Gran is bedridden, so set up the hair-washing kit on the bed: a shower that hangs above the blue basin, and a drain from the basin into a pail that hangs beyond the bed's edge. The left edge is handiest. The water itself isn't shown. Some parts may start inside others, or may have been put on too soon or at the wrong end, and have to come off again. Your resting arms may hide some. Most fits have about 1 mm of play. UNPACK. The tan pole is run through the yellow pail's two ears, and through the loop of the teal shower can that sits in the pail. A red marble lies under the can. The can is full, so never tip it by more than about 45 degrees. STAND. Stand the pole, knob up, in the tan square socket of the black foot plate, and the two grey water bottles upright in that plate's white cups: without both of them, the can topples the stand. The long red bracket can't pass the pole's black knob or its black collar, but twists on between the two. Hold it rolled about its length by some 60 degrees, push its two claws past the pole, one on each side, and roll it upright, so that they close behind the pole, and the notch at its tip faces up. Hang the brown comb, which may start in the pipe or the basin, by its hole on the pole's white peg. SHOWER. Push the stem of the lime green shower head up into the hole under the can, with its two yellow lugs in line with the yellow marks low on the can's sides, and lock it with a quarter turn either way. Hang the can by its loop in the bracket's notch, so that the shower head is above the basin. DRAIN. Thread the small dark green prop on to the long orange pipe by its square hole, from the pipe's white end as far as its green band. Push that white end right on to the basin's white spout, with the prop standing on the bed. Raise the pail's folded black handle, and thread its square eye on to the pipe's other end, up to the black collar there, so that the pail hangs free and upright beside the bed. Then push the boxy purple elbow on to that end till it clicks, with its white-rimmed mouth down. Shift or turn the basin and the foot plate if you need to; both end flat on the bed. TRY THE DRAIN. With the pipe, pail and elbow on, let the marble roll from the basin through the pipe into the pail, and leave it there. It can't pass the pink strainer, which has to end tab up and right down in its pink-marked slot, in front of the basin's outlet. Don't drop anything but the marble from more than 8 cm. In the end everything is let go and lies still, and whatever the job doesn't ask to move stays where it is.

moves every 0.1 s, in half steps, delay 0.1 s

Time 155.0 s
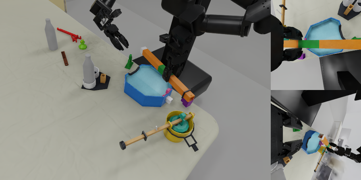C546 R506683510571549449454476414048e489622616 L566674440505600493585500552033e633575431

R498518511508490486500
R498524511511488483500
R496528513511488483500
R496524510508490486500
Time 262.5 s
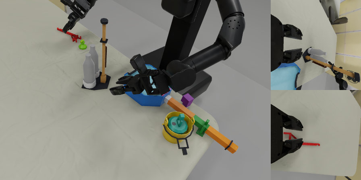C546 R398702574449585512533507594036e490620622 L493671417428557539547500588042e606598432

R497506541504512493500
R498508534503510494500
R498506528503508497500e504506496
R499504521503506497500
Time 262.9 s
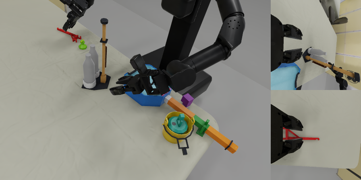C546 R397704582454587518541503591036e489619621 L493671417428557539547500588042e606598432

R502506518501504496500
R502506516501504496500
R499502516501504499500
R498502514501504499500
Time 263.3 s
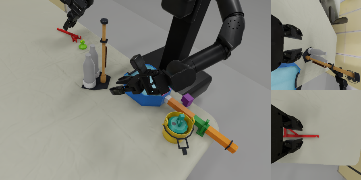C546 R397705585457588520544501590036e489620621 L493671417428557539547500588042e606598432

R499504516503506497500
R499502510
hold
R503502497
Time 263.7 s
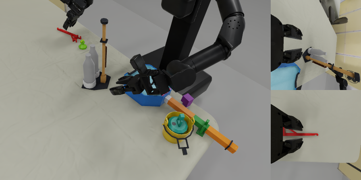C546 R397705588459588523547499588036e489620621 L493671417428557539547500588042e606598432

R503504497
hold
hold
hold
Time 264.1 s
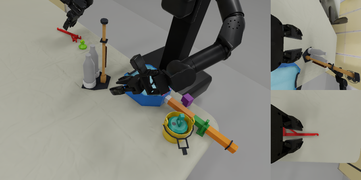C546 R397705588459588523547499588036e489620620 L493671417428557539547500588042e606598432

hold
R492518503497498500500
R486532506
R490528510
R492522506
R490520507
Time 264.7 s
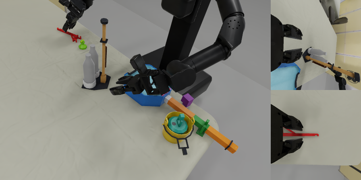C546 R395710588459589521546501589036e488621618 L493671417428557539547500588042e606598432

R492518506
R496514504
R494512503
R494512503
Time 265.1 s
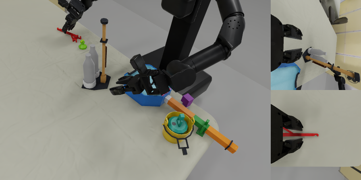C546 R394713589459589521546501589036e487621616 L493671417428557539547500588042e606598432

R494512503
R494512503
R496510504
R497504503500500500464
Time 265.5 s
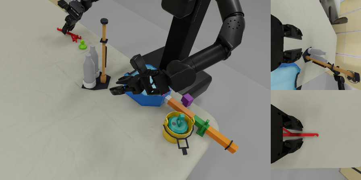C546 R393715590459589521546501589036e486621614 L493671417428557539547500588042e606598432

R499502501500500500464
R500500500500500500473
R500500500500500500485
R500500500500500500485
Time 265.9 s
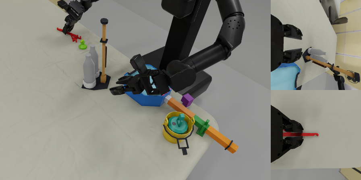C546 R392716590459589521546501589016e486621614 L493671417428557539547500588042e606598432

R500500500500500500485
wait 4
R503480500
R504458498501498501490
R515448492496490507490
R532452483492482512490
R543470486493480510490
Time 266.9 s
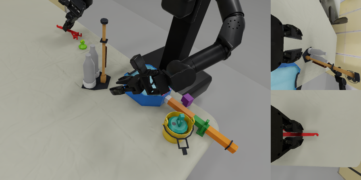C546 R395708589455588518542503591016e489619621 L493671417428557539547500588042e606598432

R540478483493482510490
R538480483493484510490
R536480485493484510490
R545474479493478513490
